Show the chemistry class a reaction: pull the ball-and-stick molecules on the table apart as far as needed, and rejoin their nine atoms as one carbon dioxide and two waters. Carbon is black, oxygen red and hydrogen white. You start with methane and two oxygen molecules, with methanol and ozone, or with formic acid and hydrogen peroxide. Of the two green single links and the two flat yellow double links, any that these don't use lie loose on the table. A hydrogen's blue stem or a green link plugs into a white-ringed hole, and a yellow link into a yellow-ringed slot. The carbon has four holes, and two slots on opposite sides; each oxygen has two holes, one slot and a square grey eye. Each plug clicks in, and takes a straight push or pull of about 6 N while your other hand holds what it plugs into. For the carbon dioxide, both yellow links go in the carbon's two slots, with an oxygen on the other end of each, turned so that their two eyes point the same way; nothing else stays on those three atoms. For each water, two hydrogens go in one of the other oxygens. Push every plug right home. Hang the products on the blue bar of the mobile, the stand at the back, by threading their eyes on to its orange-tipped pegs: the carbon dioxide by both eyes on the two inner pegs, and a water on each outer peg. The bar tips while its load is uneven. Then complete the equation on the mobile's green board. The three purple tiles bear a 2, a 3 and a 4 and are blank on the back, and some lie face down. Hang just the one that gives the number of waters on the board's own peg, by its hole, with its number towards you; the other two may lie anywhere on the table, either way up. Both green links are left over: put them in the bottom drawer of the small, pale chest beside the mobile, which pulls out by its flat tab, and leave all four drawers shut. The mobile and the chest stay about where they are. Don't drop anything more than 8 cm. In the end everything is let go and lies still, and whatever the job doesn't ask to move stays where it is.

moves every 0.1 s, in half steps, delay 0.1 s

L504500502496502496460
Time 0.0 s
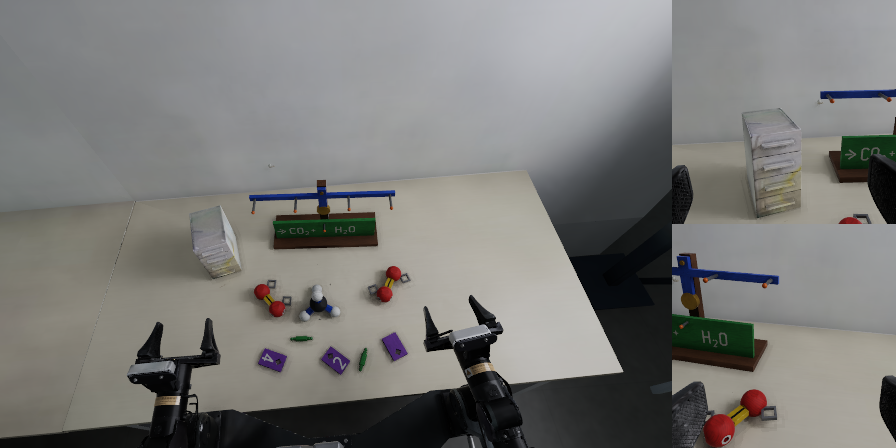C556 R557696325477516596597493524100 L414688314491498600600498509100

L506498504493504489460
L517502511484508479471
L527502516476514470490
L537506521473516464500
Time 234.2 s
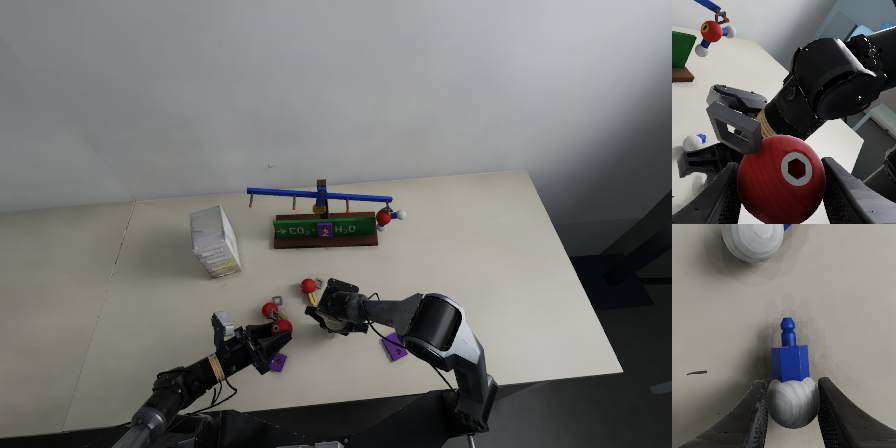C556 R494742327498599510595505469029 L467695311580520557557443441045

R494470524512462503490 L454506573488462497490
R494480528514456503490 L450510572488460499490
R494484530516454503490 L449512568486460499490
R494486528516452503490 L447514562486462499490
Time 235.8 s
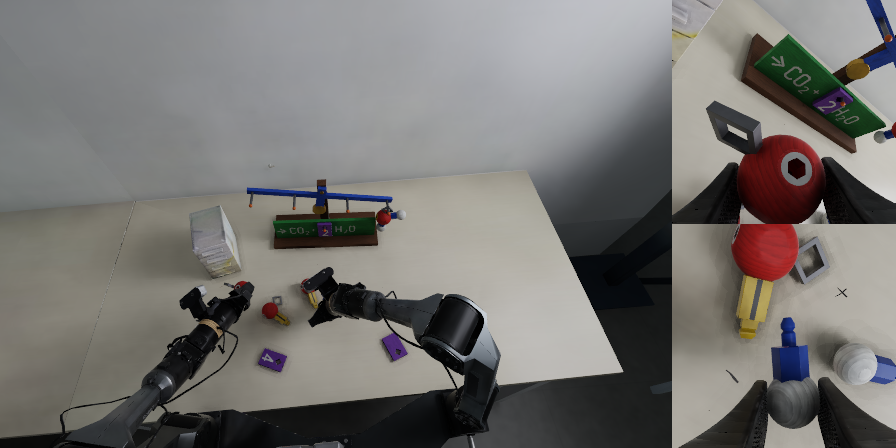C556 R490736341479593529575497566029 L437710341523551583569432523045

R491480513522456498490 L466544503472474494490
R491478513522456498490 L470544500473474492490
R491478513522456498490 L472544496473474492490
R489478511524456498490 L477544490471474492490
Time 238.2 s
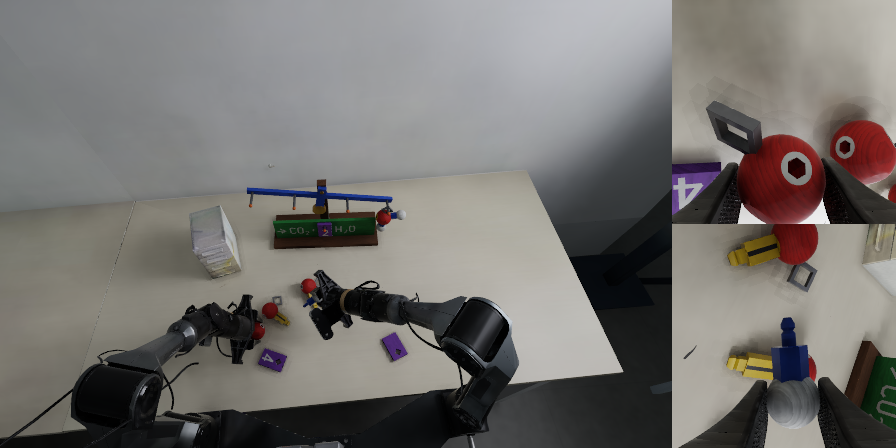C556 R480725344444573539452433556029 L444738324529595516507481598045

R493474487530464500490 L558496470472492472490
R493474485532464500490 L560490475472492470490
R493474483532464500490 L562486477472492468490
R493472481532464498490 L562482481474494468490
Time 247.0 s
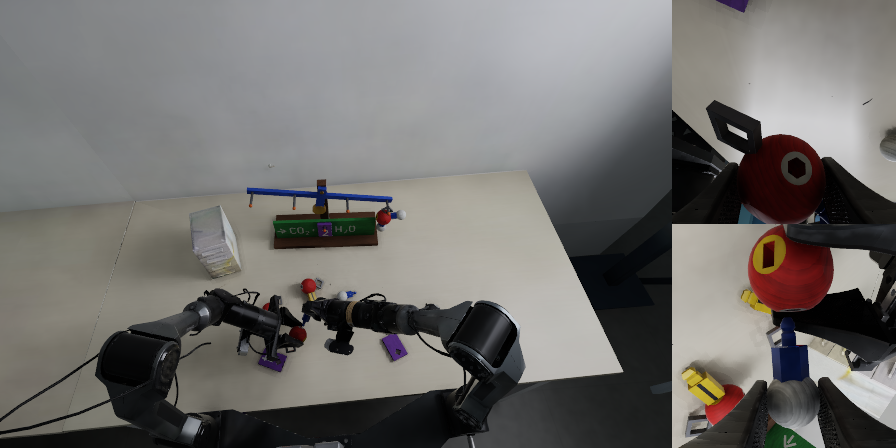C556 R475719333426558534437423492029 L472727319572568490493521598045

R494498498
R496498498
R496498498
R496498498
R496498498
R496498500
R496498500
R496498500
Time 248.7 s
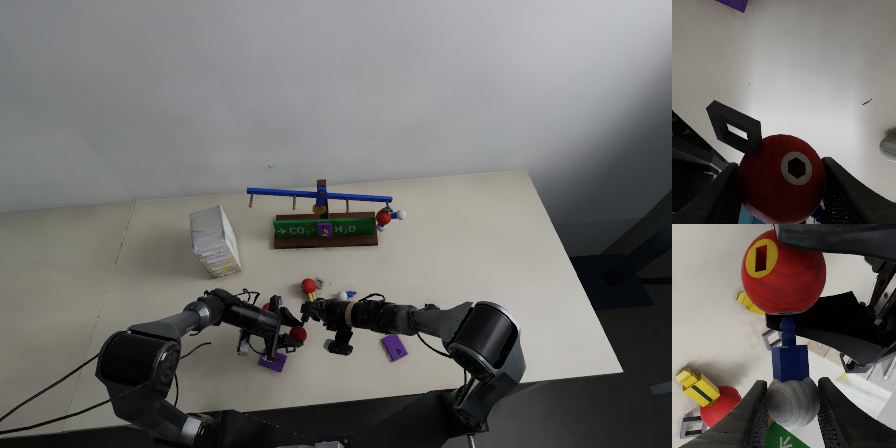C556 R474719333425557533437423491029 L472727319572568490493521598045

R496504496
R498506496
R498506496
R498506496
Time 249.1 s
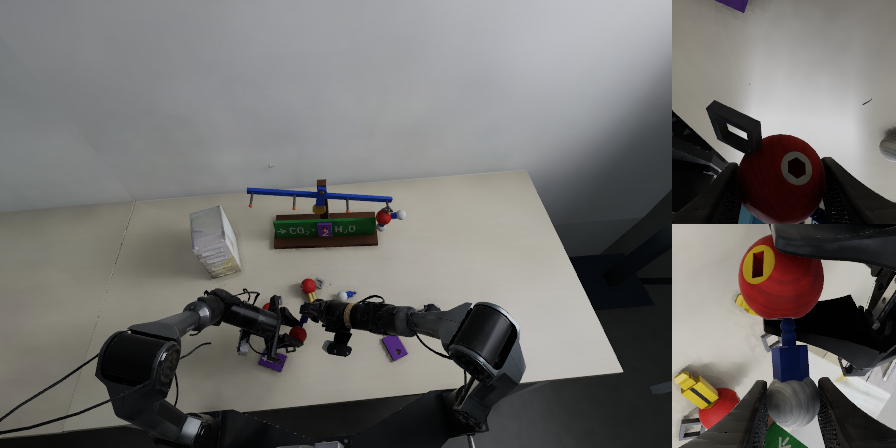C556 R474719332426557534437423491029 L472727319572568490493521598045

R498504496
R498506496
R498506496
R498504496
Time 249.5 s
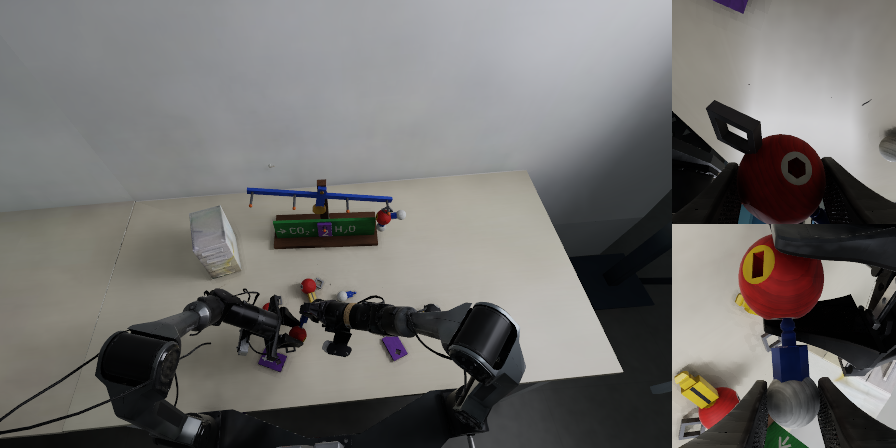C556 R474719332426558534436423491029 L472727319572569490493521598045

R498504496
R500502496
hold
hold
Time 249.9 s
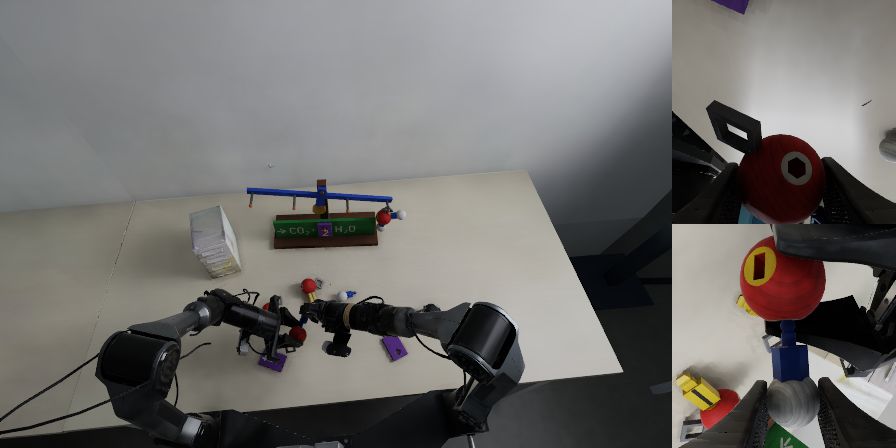C556 R473719332426558534436423492029 L472727319572569490493521598045

hold
R502498502
R503496508
R503494510
R503496508
R505496508
R503496508
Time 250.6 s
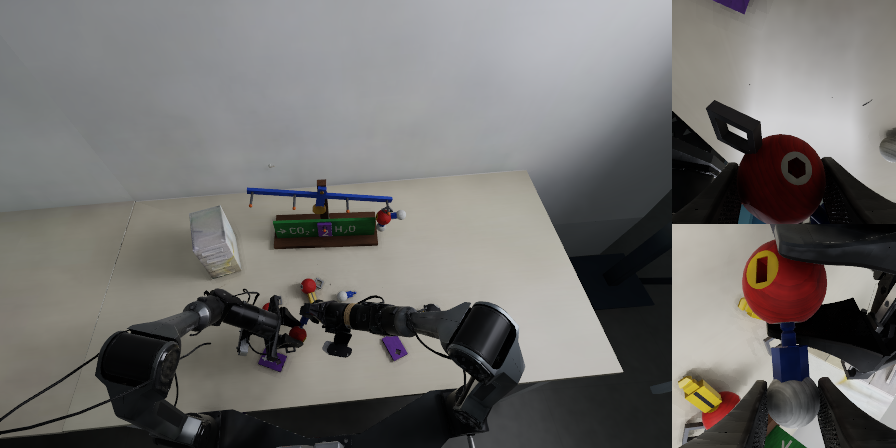C556 R474720332426558533436423492029 L472727319572568490493521598045

R504498506
R502498506
R504498506
R504498506
R504498506
R504498506
R504498506
R502500504
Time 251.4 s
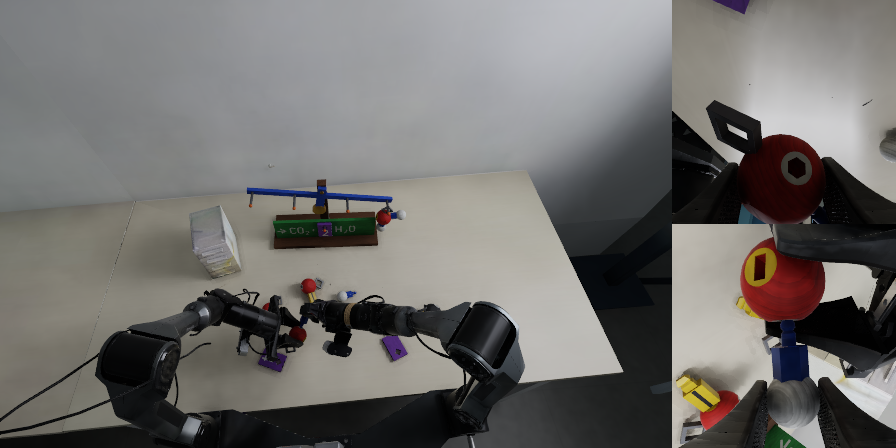C556 R474719332425557533437423492029 L472727319572568490493521598045

R502500504
R502500502
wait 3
R502498504
R502496506
R504498506
R504498504
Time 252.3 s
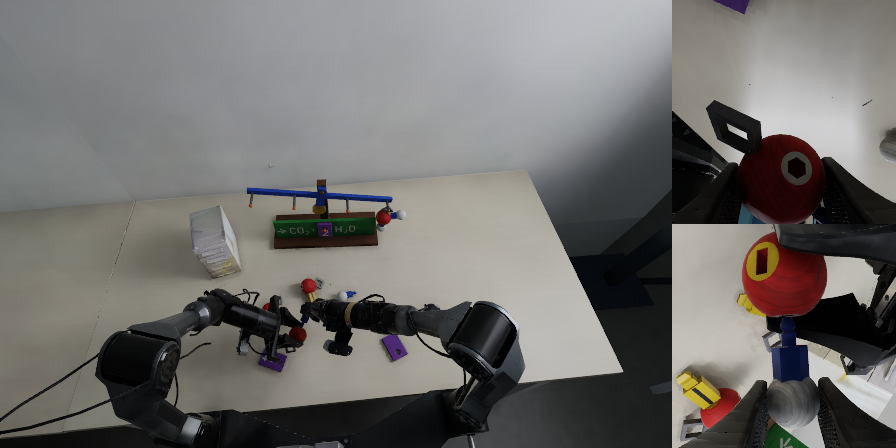C556 R474719333425558533437423491029 L472727319572568490493521598045

R502498504
R498498500
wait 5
R496500498
R496500496
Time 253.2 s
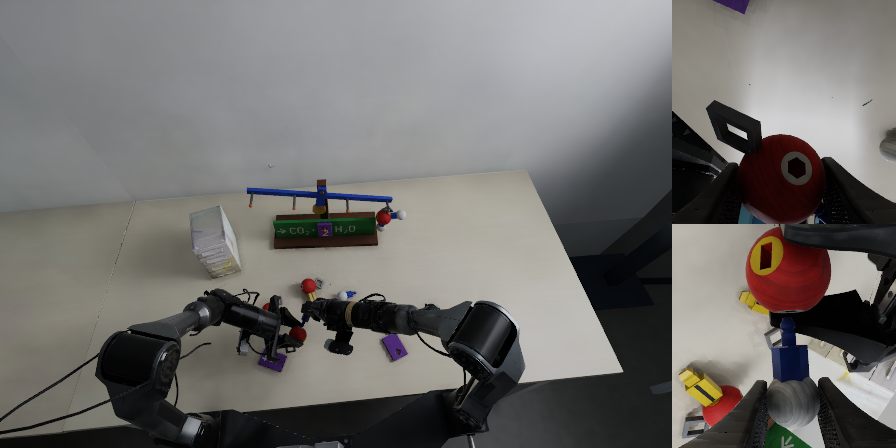C556 R474719333426558534437423491029 L472727319572568490493521598045

R496502494
R497504492
R497506492
R499506492
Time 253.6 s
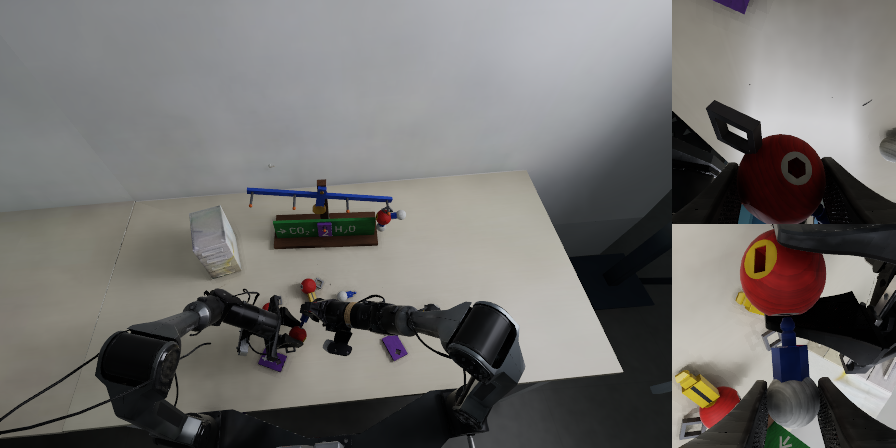C556 R474719333425557534437423491029 L472727319572568490493521598045

R498506494
R500506496
R502506496
R502508496
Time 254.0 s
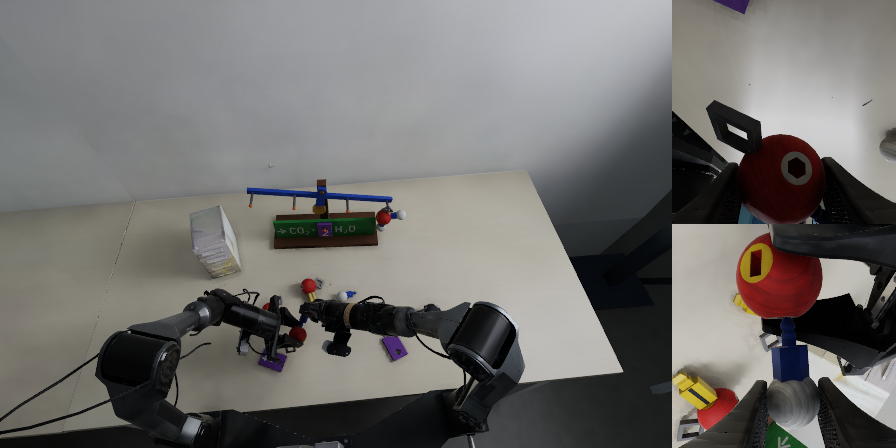C556 R473719333425557534437423491029 L472727319572568490493521598045

R502508496
R500506496
R500506496
R502506496
R502506496
R500506496
R500504496
R500504496
R500504496
R500502496
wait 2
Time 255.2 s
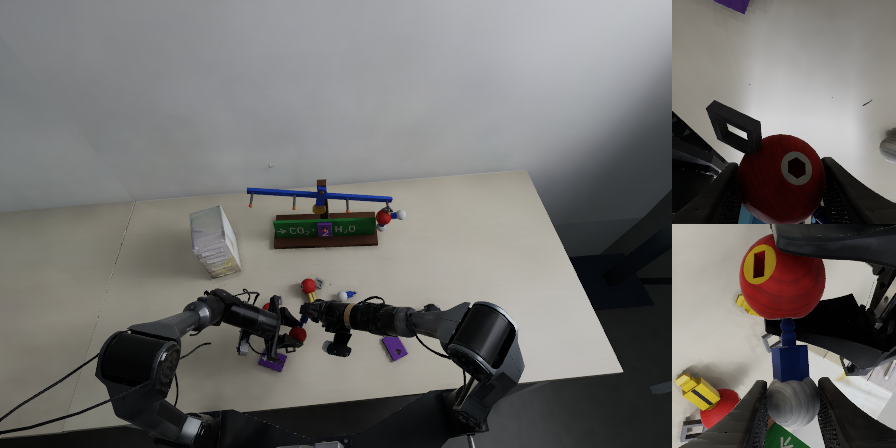C556 R474720332426557534437423492029 L472727319572569490493521598045

R500496504
R502496506
R502496506
R498498500498500500490
R496500494
R495502492
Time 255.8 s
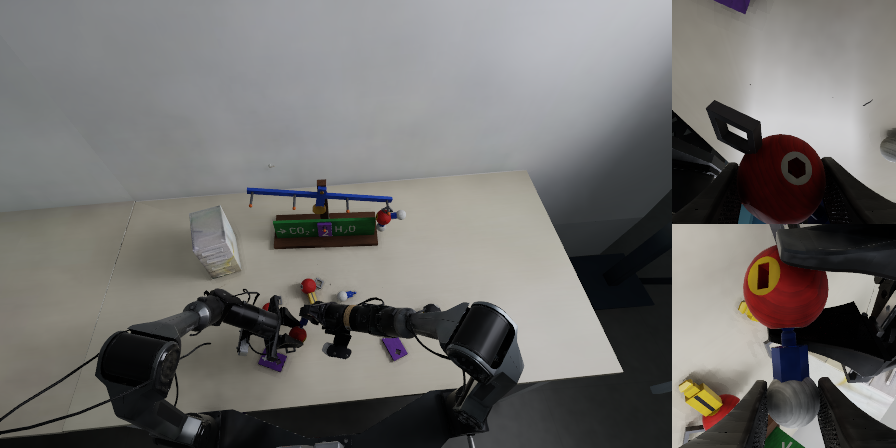C556 R473720331425558533437423492029 L472727319572568490493521598045

R495502492
R493510481500496498490 L501494512504498498490
R492516473498494496490 L502488524506494496490
R491526459498490494490 L507478541510490495490
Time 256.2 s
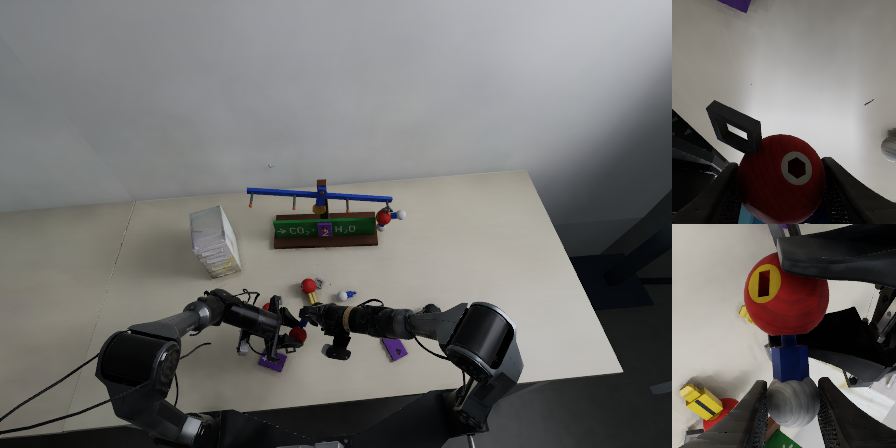C556 R473721330426558533436423492029 L472727319572568490494521598045

R492534447497484492490 L510468557515486493490
R494538441497482490490 L509460569519482491490
R495546429497478488490 L512450583523478490490
R495544431497478488490 L510452581523478490490
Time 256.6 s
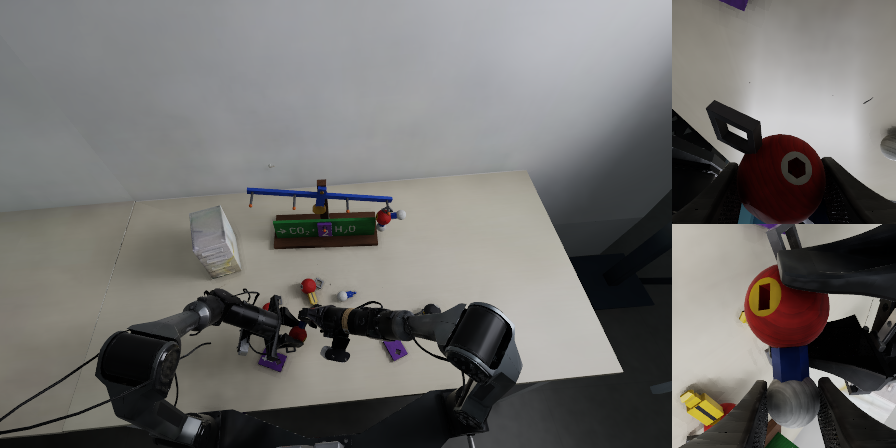C556 R473721330426558533436423493029 L472726319573568490494521598045

R495542433497478488490 L510454579521480492490
R494528449499484492490 L507464561517484493490
R493520461498488494490 L506472547512488495490
R494516469500490496490 L505478537510490495490
R496514474500492496490 L504484528508492497490
R498510480500494496490 L502486522506494496490
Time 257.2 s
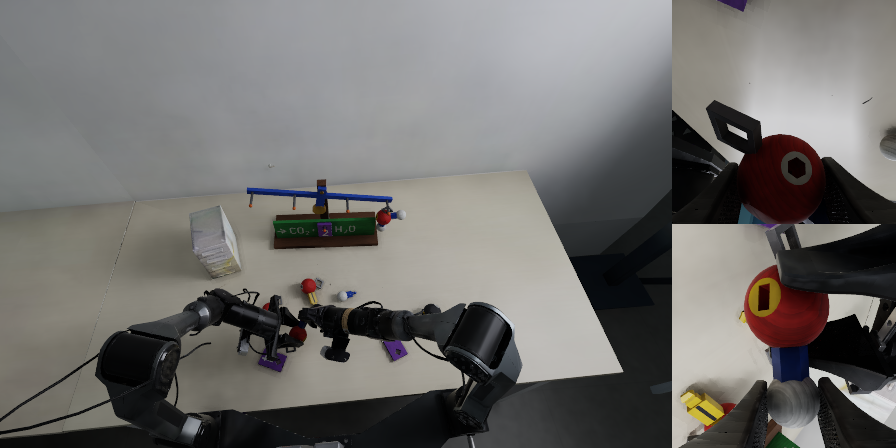C556 R473721330426558533437423493029 L472727319572568490494521598045

R497508484500494498490 L501490518504496498490
R497506486500496498490 L501492514
R497504490 L501496508502498498490
R496500494500498500490 L500498504
R498498498 L500500500500500500490
R496498496 L498502500
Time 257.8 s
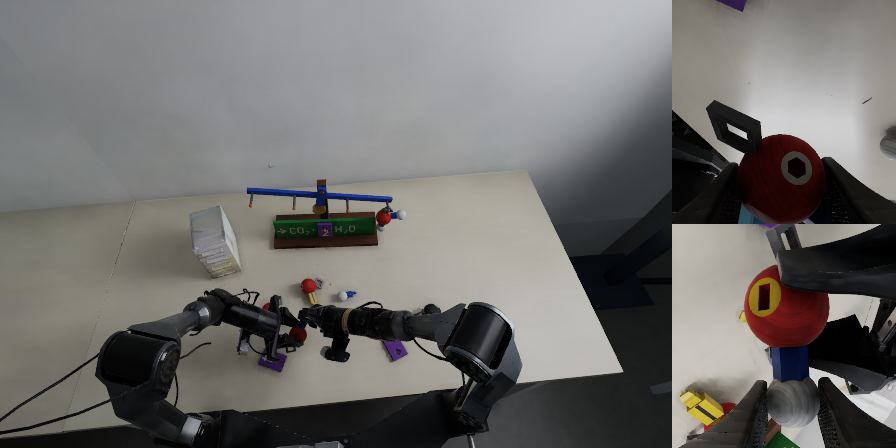C556 R473721330426558533437423493029 L472727319572568490494520598045

R496500496 L498502498
R496498498
R498498498
R498498498
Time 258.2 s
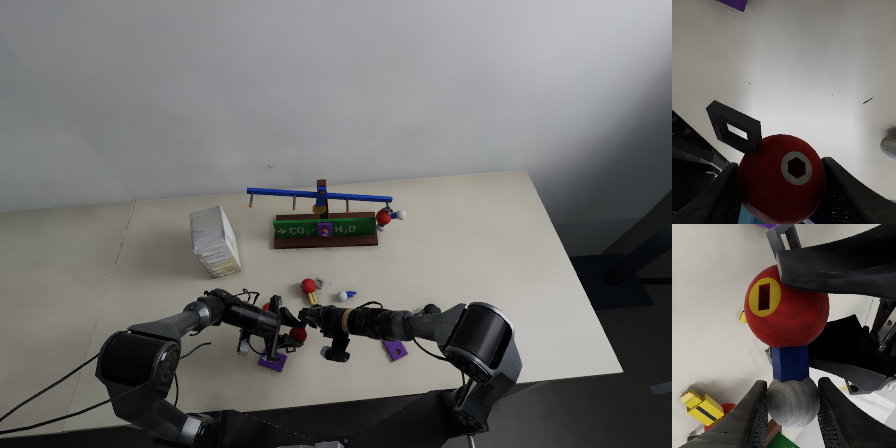C556 R473721329426558533437423493029 L472727319573568490494520598045

R498498498
hold
hold
R498498502 L500500500
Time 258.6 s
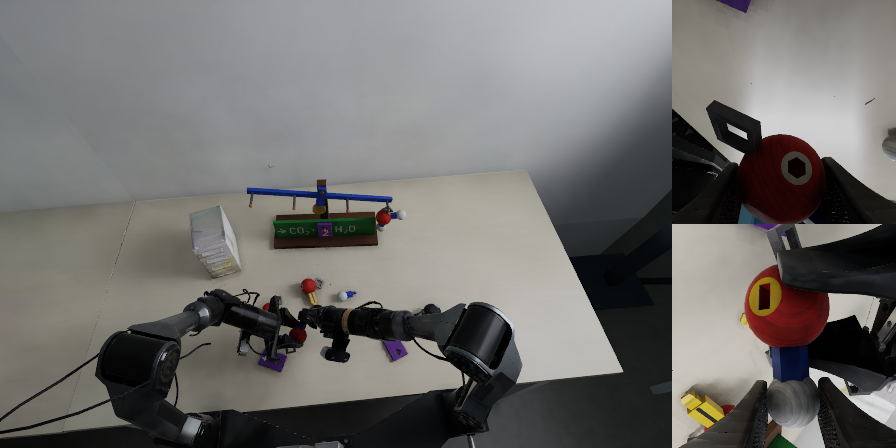C556 R472721329426558532436423493029 L472727319573568490494521598045

R498498502500502500490 L500498498500500500490
R497512482496496496490 L504484524506494496490
R495526461494490494490 L510468551513488493490
R496540446493484489490 L512454573521482490490
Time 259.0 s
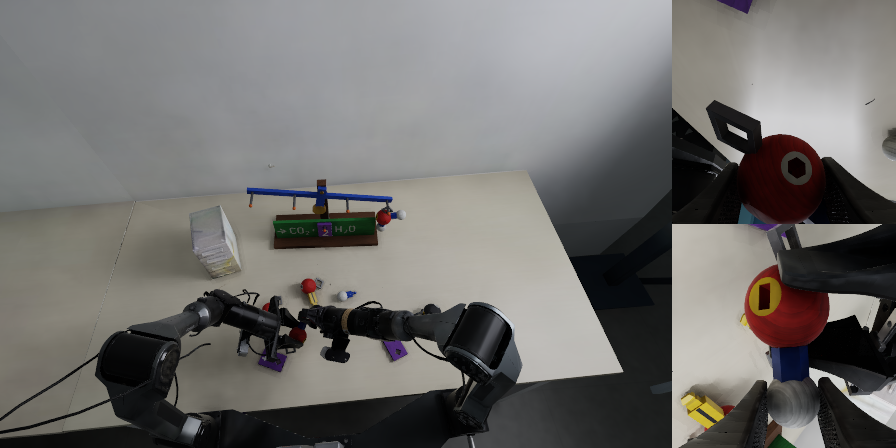C556 R472721329426559532436423494029 L472727319573568490494521598045

R496550427493478485490 L515438595527476488490
R497548430493478487490 L515440591525476488490
R497546432495480488490 L513442589525478488490
R497546432495480488490 L515440587525478488490
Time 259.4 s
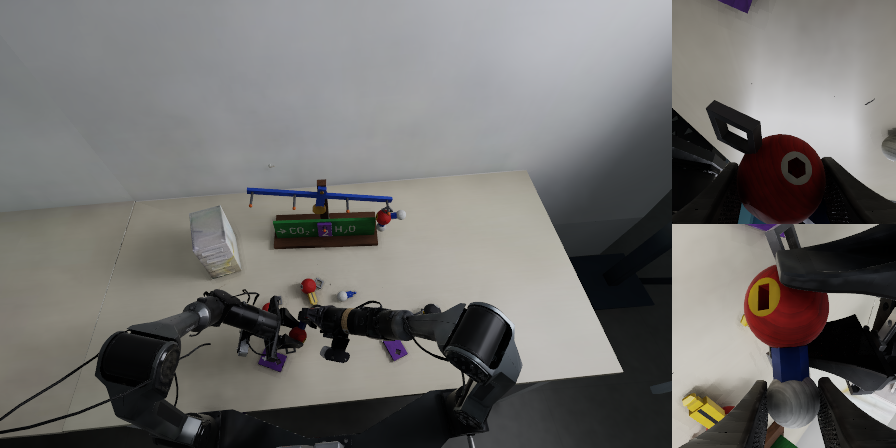C556 R472721329426559532436423494029 L472727319573568490494521598045

R498532450497484492490 L513452565519484489490
R499522466498490494490 L510464549515488491490
R498516476498492496490 L507470539513492493490
R497510482500494498490 L506478533510494497490
R499506490500498498490 L504482526508496497490
R498504494500498500490 L504486520506496496490
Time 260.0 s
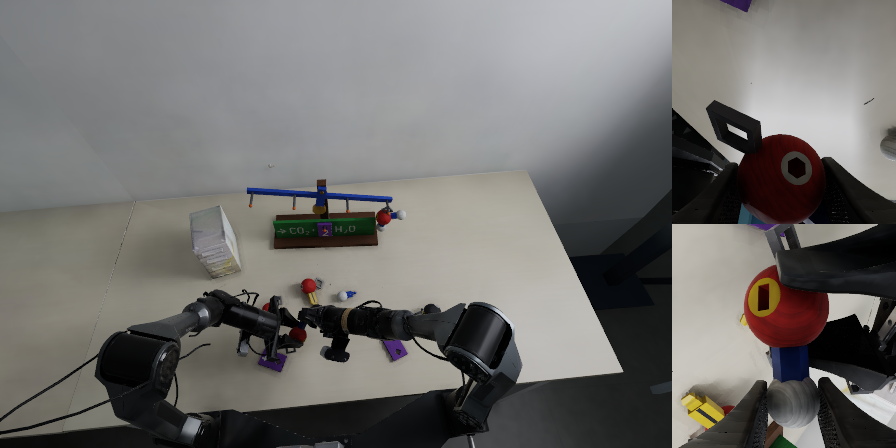C556 R472721329426559532436423493029 L472727319573568491493521598045

R498500498500500500490 L503488514506498498490
R500498502500502502490 L503492510504500498490
R500498502 L503492510
L502494506502500500490
L502498500500502500490
L500500496
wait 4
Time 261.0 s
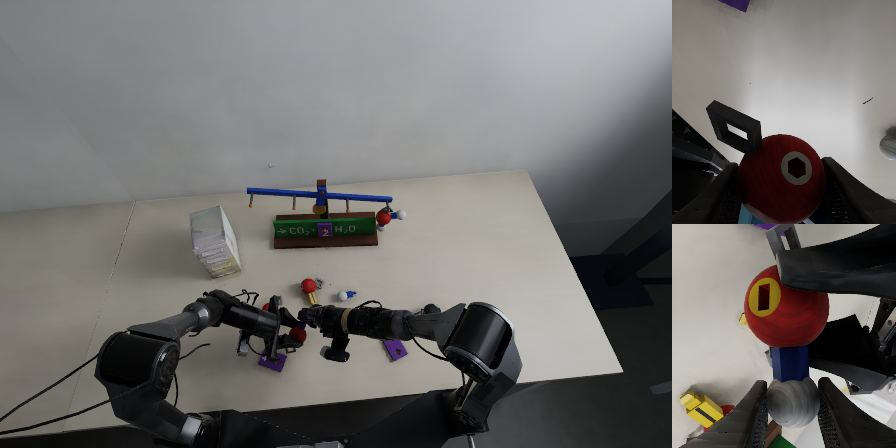C556 R472721329426559532436423493029 L472726319573568491493520598045

hold
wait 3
R500500500500500500515
R498498502500500500515 L498500500
R510490497500500500512 L490500495
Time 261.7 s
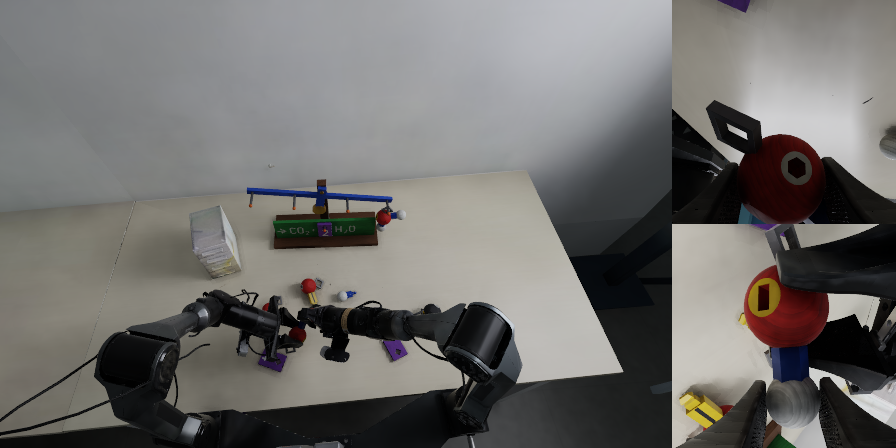C556 R472721329426559532436423493036 L472726319573568491493520598045

R525482494 L483500489
R543472493498504498500 L474502478
R558470496496508494500 L468504469
R552486524493520487500 L472504470
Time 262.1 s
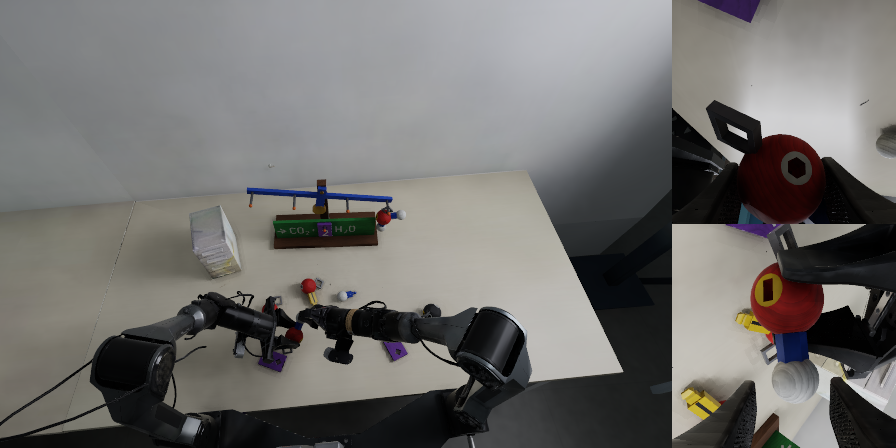C556 R475717328425558532438422494042 L470726318573567492492520598045

R541504547489528483500 L480502476
R529518564487536481500 L489502485
R522516576487540481500 L495502490
R520522574485542481500 L497502492
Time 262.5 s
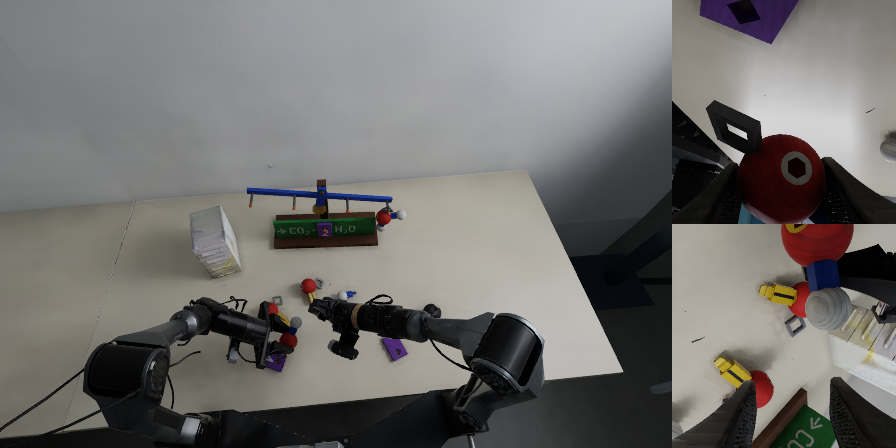C556 R481718333435565538432427508042 L467726315573567492492519598045

R523524572481544481500 L497502492
R525526564481544483500 L497502492
R527524560481544483500 L498502494
R530524554479544482500 L498502496
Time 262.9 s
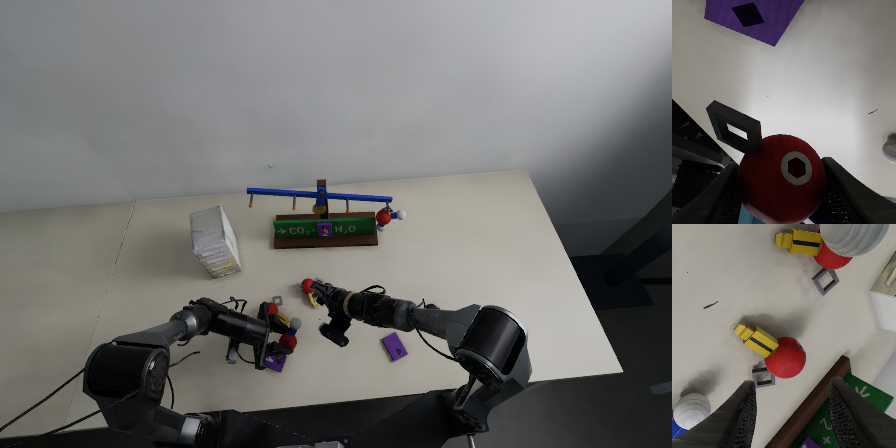C556 R484722343451575544429436529042 L466726315573568491493520598045

R530522548479546482500
R533522541479544482500
R533522537479544484500
R532522531479544484500
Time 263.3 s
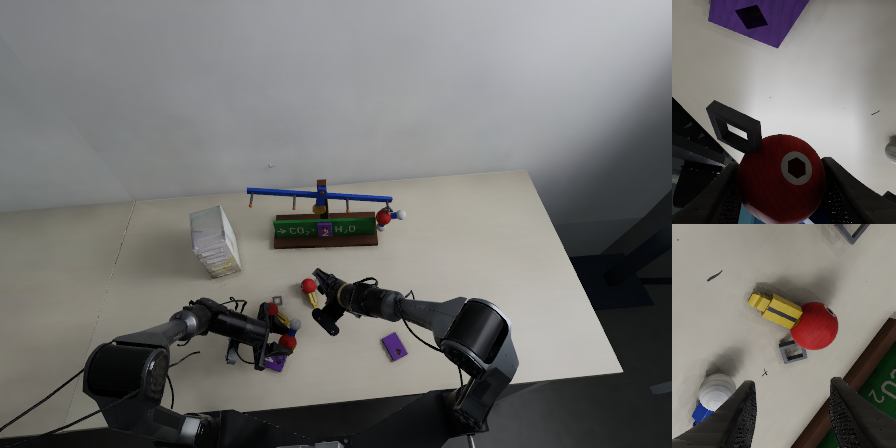C556 R488727349470584544434448554042 L466726314573568491494520598045

R532520525477544484500
R533518519477544484500
R533518513475542482500
R532516506475542482500
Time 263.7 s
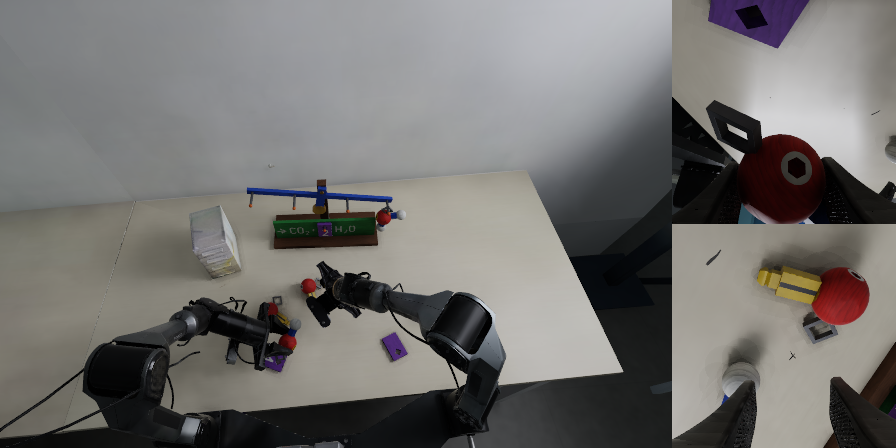C556 R492730352485591540443459572042 L466726314573568491494520598045

R530514502477538484500
R524508502483530487500
R522506498483526489500
R522506496483526489500
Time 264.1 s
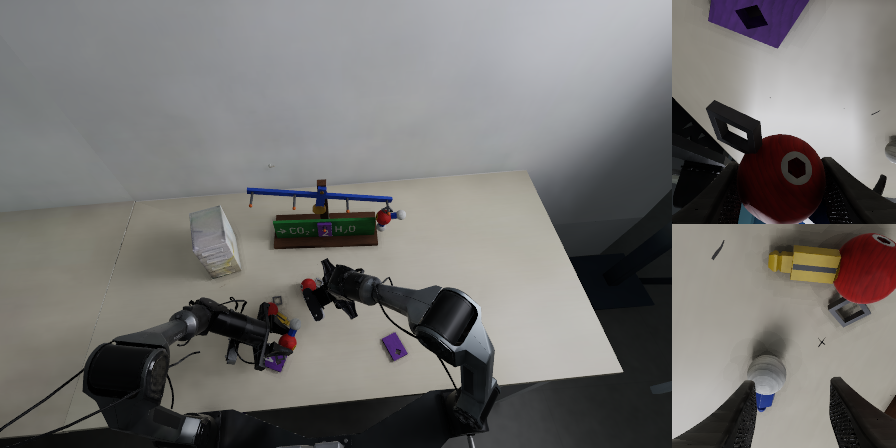C556 R495732351498595531455472585042 L466726314573568491494520598045

R520506496483526489500
R520504496485524489500
R518502495487520489500
R516498499493514491500
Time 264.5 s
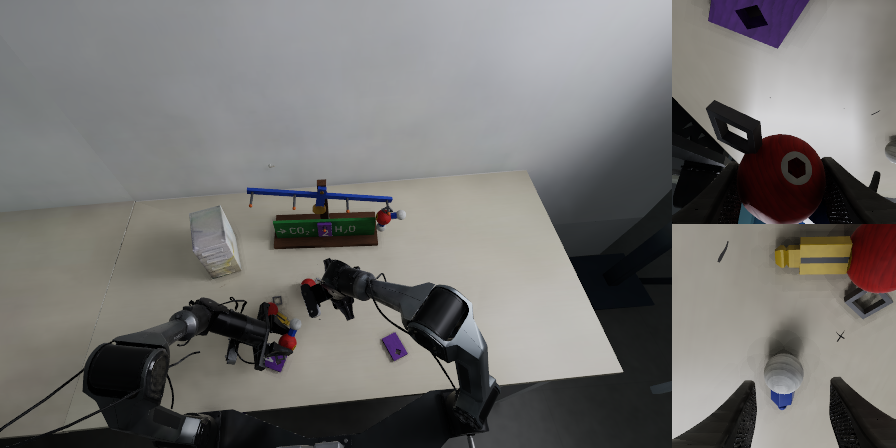C556 R496734349505597522465481592042 L466726314573568491494520598045

R512496503496510494500
R510496505498506496500
R510494505
R510494505
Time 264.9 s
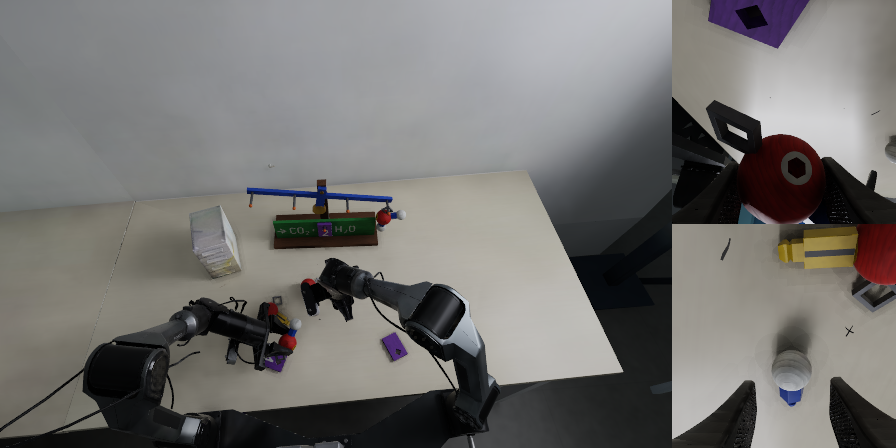C556 R497734349508598520468483593042 L466726314573568491494520598045

R510494505
R508496505
R506498502
hold
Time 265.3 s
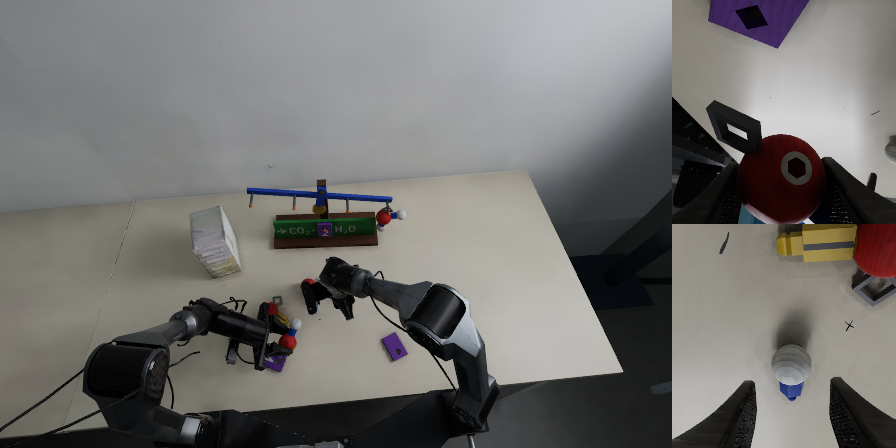C556 R497734349509598520469484594042 L466726314573568491494520598045

hold
hold
R500518506
R501532510498502500500
R501538510498504502500
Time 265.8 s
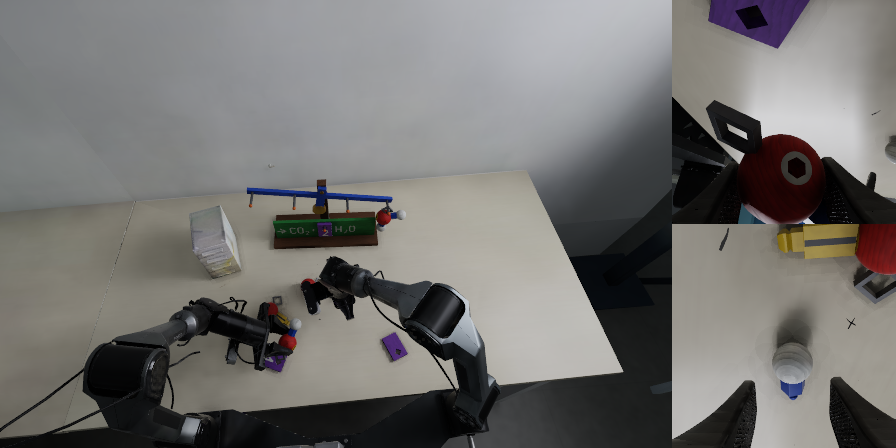C556 R498736349511598518470486594042 L466726314573568491494520598045

R499530510
R495524508
R496524504
R498526504500502502500
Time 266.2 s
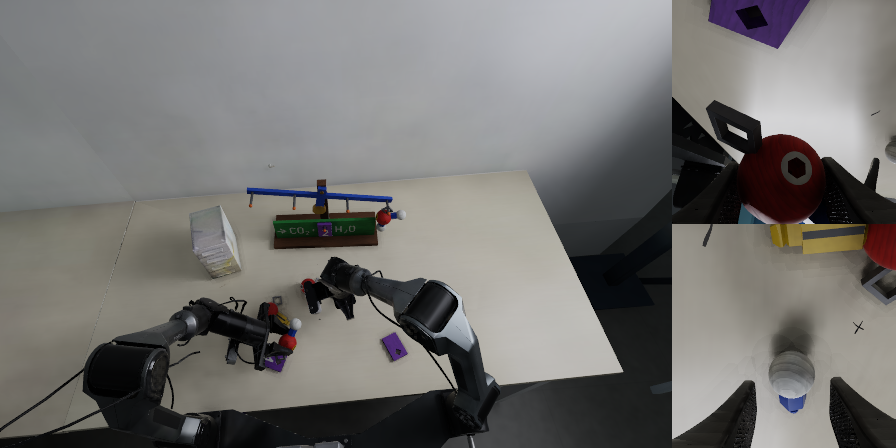C556 R498739351510598518471486595042 L466726314573568491494520598045

R500526502
R502522502
R502520502
R504522502
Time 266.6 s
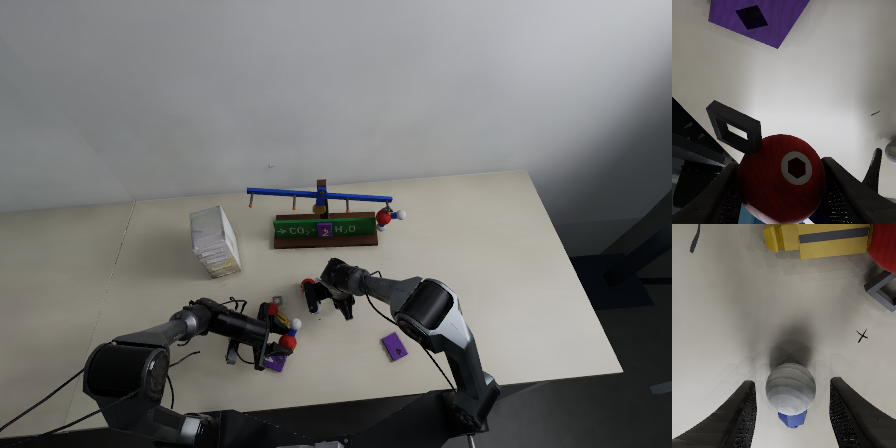C556 R498742351510598517473486595042 L466726314573568491494520598045

R504520500
R504514500
R502510498
R502508498
